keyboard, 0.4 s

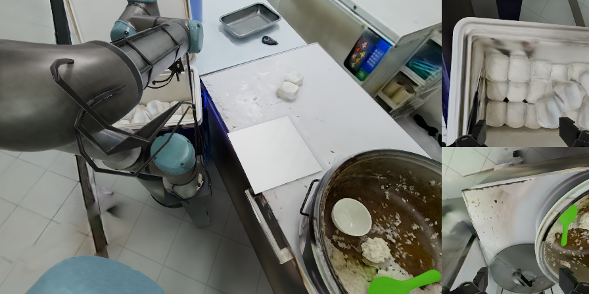R 397 325 -284, 47 88 10, -24 2 97, 88. L -210 606 622, 0 100 0, -98 0 -19, 87. Camera 1009, 0 88 48, 100 0 0

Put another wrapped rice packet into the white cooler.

L> d106 r9 w80 e14
